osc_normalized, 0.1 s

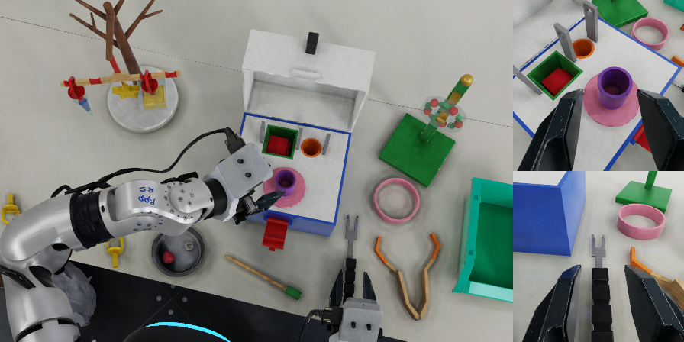R 218 -171 57, 96 6 -28, 6 -100 1, 32. L 321 -28 142, 51 -63 -58, -78 -62 -1, 40. Camera 74 -52 946, 30 6 -95, 18 -98 0

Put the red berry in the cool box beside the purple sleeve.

[0.000, 0.000, 0.000, 0.000, 0.000, 0.000, 0.21, -0.034, 0.081, 0.014, 0.044, 0.035, -0.014, -0.01]
